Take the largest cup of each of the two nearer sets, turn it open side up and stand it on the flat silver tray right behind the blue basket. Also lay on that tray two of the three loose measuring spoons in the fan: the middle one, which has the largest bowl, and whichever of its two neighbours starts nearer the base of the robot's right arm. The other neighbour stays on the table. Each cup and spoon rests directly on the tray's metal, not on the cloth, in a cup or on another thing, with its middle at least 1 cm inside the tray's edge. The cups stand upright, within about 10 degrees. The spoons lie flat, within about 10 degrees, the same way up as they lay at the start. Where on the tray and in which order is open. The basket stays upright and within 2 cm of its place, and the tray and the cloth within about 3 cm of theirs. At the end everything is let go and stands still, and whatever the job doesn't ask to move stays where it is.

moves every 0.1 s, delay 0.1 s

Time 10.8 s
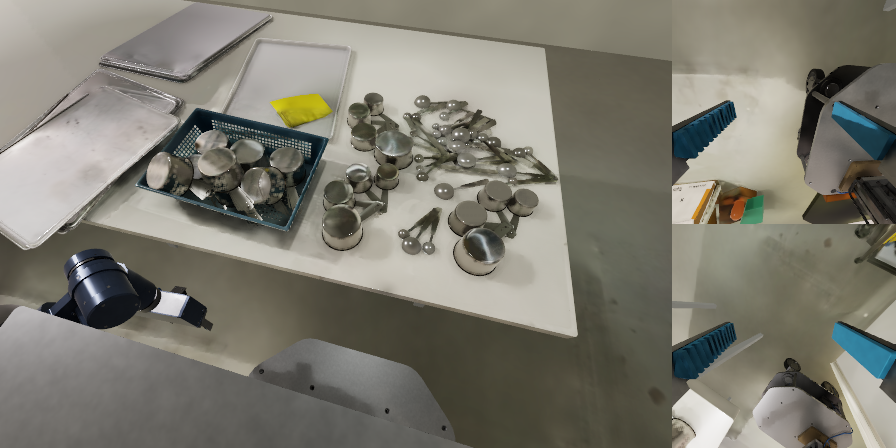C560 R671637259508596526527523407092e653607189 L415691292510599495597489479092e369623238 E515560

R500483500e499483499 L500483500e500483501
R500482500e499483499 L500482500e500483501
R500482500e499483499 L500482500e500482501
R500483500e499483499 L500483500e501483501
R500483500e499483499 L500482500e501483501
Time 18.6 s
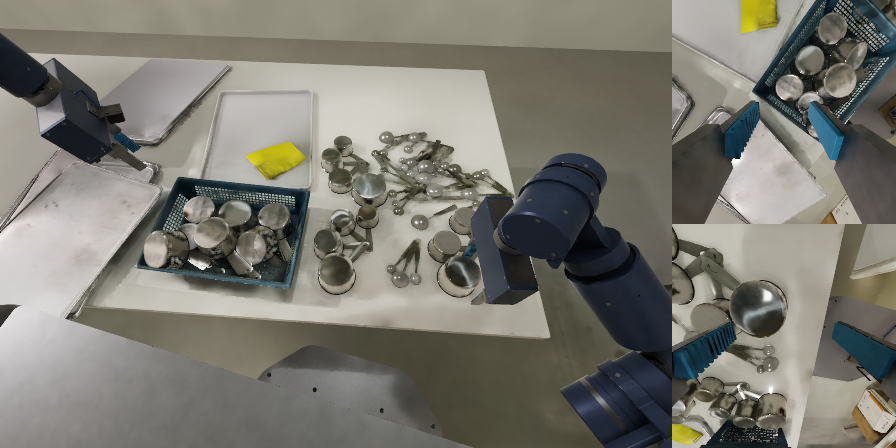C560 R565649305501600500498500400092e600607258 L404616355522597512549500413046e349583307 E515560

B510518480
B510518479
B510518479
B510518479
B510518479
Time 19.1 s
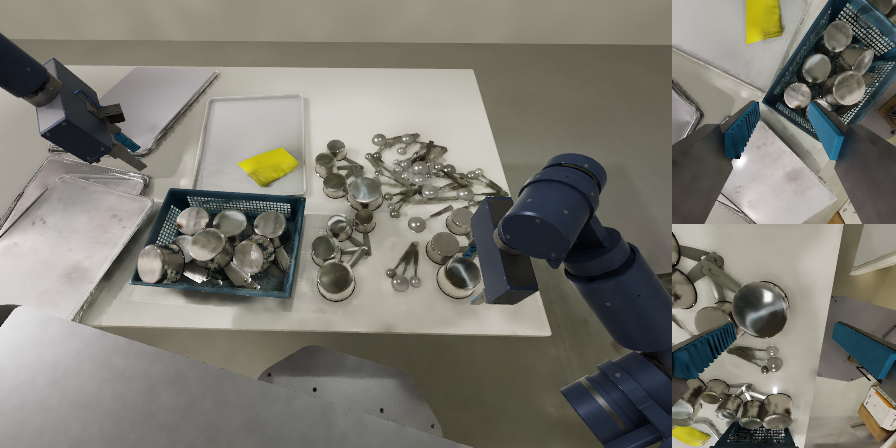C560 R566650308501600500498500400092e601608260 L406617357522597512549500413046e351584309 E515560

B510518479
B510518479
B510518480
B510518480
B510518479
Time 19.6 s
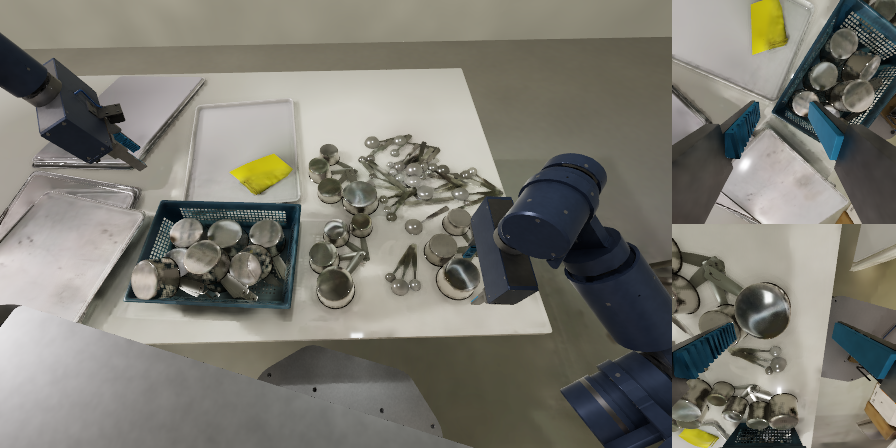C560 R566650306501600500497500400092e600608258 L406617357522597512548500412046e351584309 E515560

B510518479
B510518479
B510518480
B510518480
B510518480
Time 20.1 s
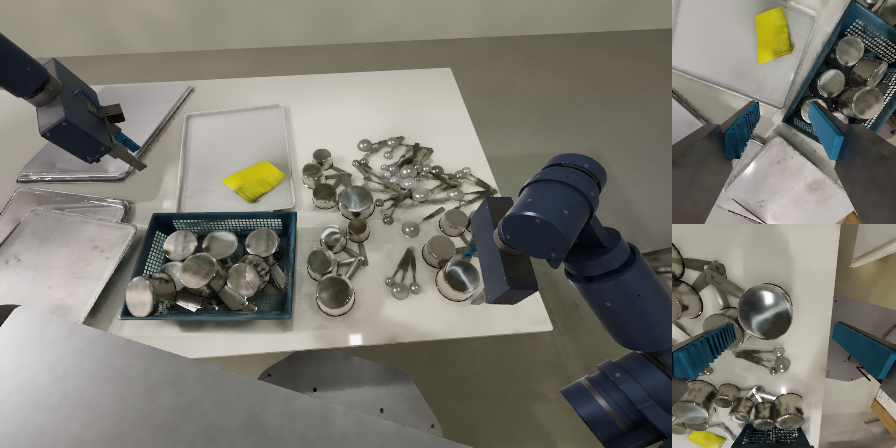C560 R564652305501600500498500400092e599610258 L403619354522597512549500413046e349586306 E515560

B510518479
B510518479
B510518479
B510518479
B510518480
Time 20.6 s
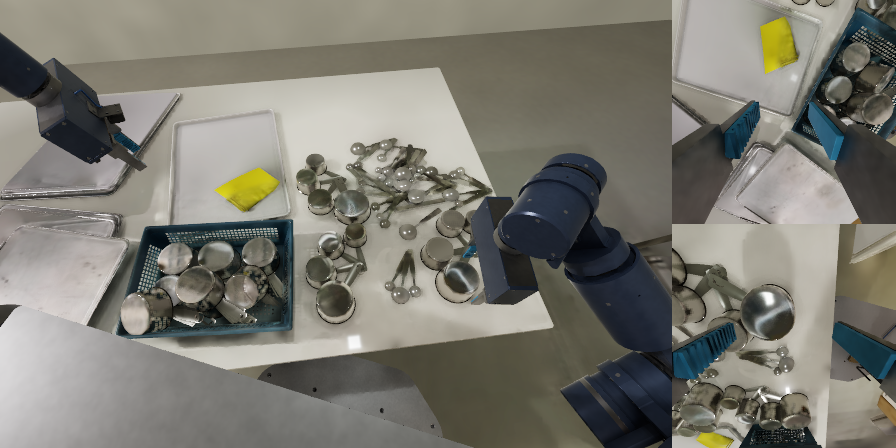C559 R564651309501600500499500400092e599609262 L403618356522597512550500413046e348585308 E515560

B510518480
B510518480
B509518479
B509518479
B509518479
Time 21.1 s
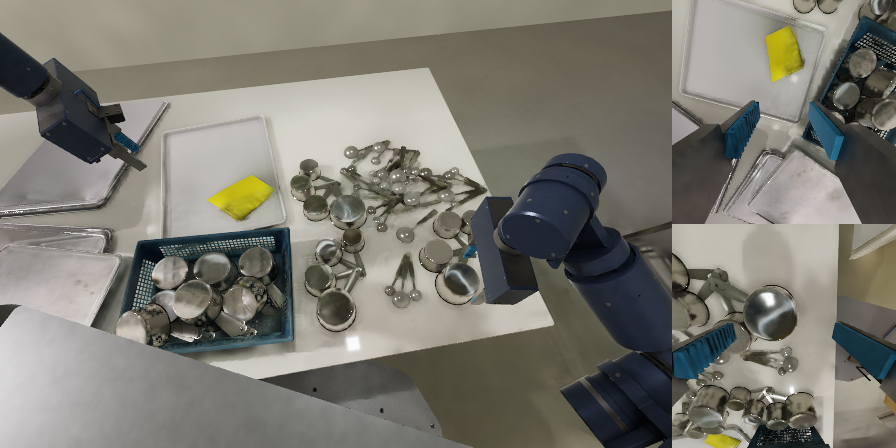C560 R568652306501600500497500400092e602610259 L407619357522597512548500412046e352586310 E515560

B510518479
B510518479
B510518479
B510518479
B510518480
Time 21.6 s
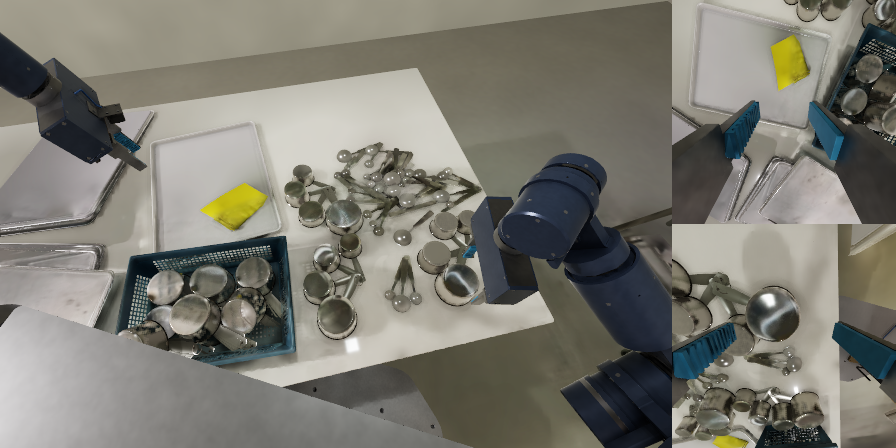C560 R564651309501600500497500400092e599608262 L404618360522597512548500412046e349585312 E515560

B509518480
B509518480
B509518479
B509518479
B510518479
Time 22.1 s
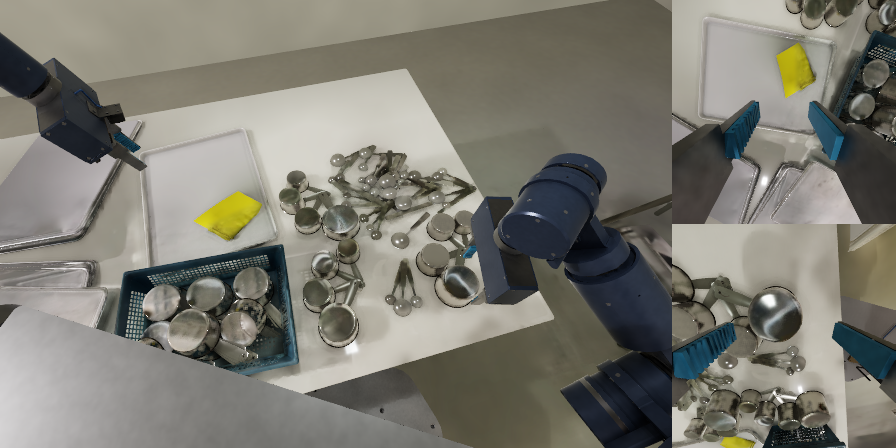C560 R570650308501600500497500400092e604607260 L409616358522597512548500412046e354584311 E515560

B510518479
B510518480
B509519480
B509519479
B509519479
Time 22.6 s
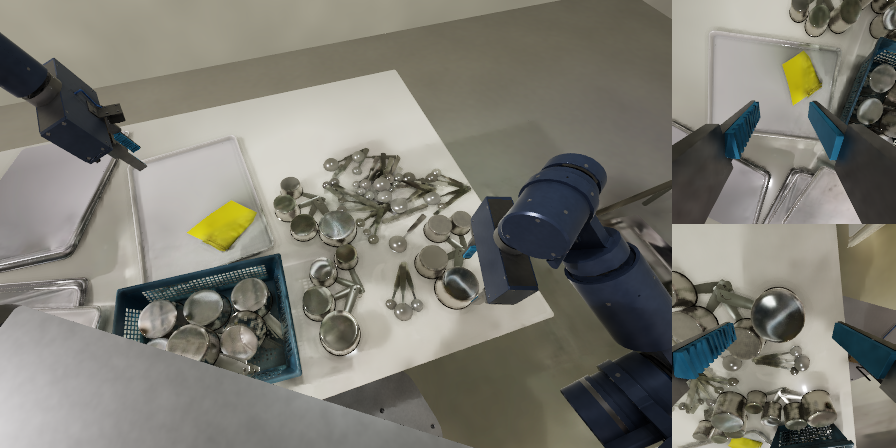C560 R564652302501600500497500400092e598610254 L403619352522597512548500413046e348586304 E515560

B509518479
B510518479
B510518480
B510518480
B509518480
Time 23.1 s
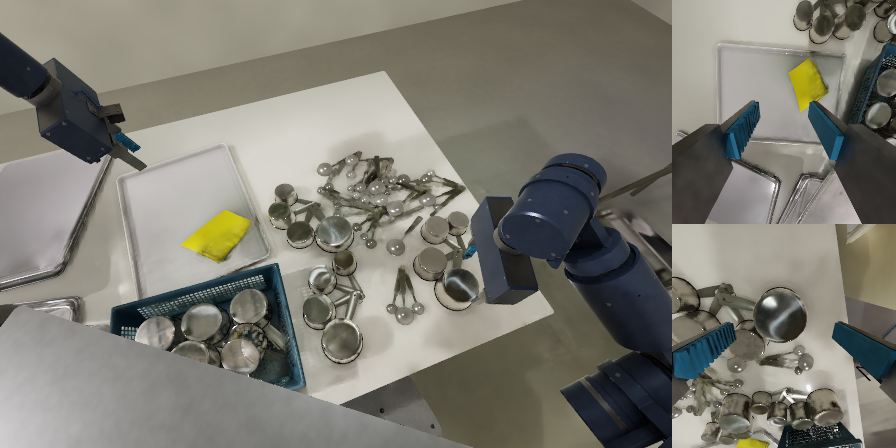C560 R568652308501600500499500400092e603609260 L407619355522597512550500413046e352586306 E515560

B509518479
B509518479
B509518479
B507514485
B504510490
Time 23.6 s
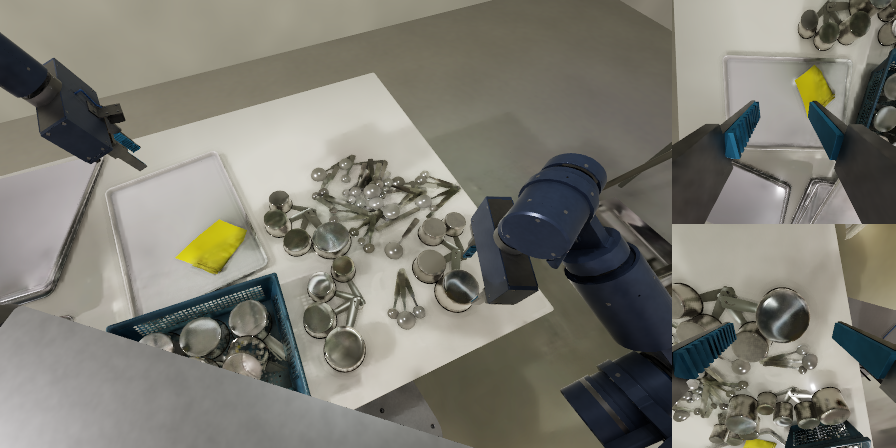C560 R565652309501600500499500400092e600610262 L404619356522597512550500414046e349586307 E515560

B502506495
hold
hold
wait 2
R500503500
R499507500
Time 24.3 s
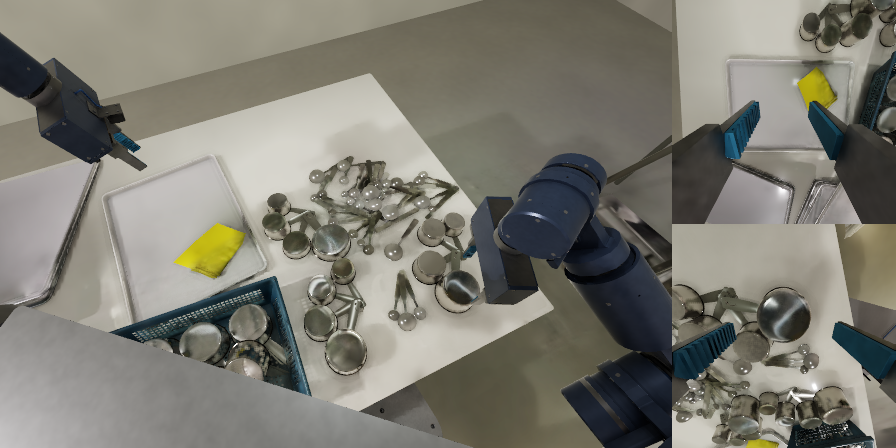C560 R565656306501600500498500400092e600614258 L405623355522597512549500413046e349590308 E515560

R499514500
R499519500500501500500
R499524499
R499527500500501500500
R500525500
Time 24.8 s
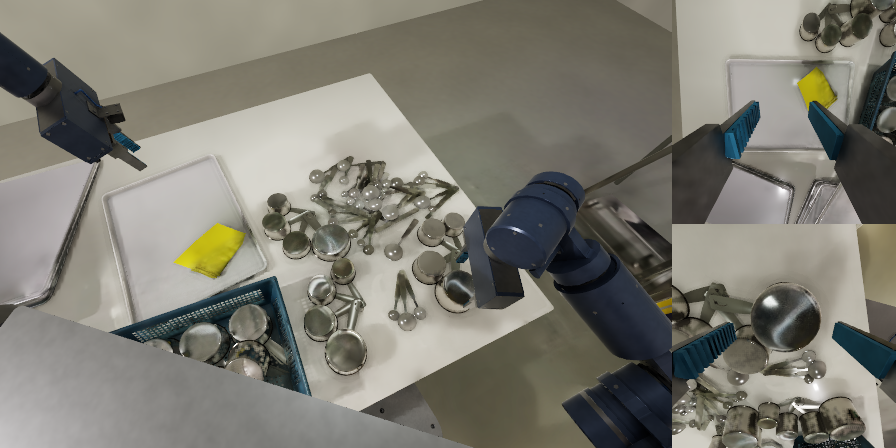C560 R564666307501600500497500400092e600617255 L405623355522597512549500413046e349590308 E515560

R500522499
R500515499
R500509500
R500503501500500500472
R501500500500500500472
